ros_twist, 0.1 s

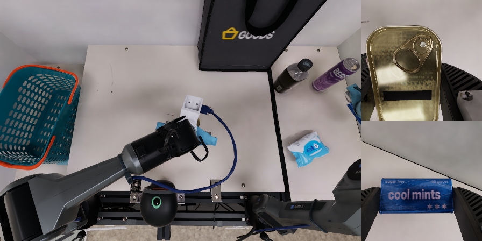R 313 -637 243, 22 -55 -81, -92 -40 1, 78. L 232 -49 263, 24 -12 -96, -28 -96 4, 56. Camera 107 -24 835, 28 0 -96, 1 -100 0

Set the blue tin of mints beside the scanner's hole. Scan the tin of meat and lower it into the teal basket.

right_twist: {linear: {x: 0.004, y: -0.002, z: -0.003}, angular: {x: 0.03, y: 0.04, z: -0.03}}
right_gripper: {position: 0.037}
left_twist: {linear: {x: -0.005, y: 0.001, z: -0.006}, angular: {x: 0.02, y: 0.03, z: -0.01}}
left_gripper: {position: 0.016}
